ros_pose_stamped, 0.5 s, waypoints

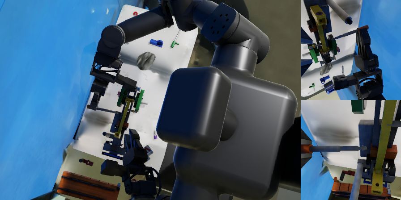R 398 -5 92, 12 75 -65, -13 66 74, 15. L 213 66 159, 46 -73 -50, -33 -66 67, 27. Camera 124 99 1150, 6 -18 -98, -95 -32 0
right_pose: {position: {x: 0.3979, y: -0.0045, z: 0.0922}, orientation: {x: -0.034, y: 0.908, z: 0.410, w: 0.084}}
right_gripper: {position: 0.0152}
left_pose: {position: {x: 0.2126, y: 0.0659, z: 0.1591}, orientation: {x: 0.864, y: -0.053, z: 0.293, w: 0.406}}
left_gripper: {position: 0.0269}

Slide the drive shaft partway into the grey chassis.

right_pose: {position: {x: 0.4039, y: 0.0232, z: 0.0536}, orientation: {x: 0.021, y: 0.907, z: 0.414, w: 0.070}}
right_gripper: {position: 0.0000}
left_pose: {position: {x: 0.2125, y: 0.0659, z: 0.1590}, orientation: {x: 0.864, y: -0.053, z: 0.293, w: 0.406}}
left_gripper: {position: 0.0286}
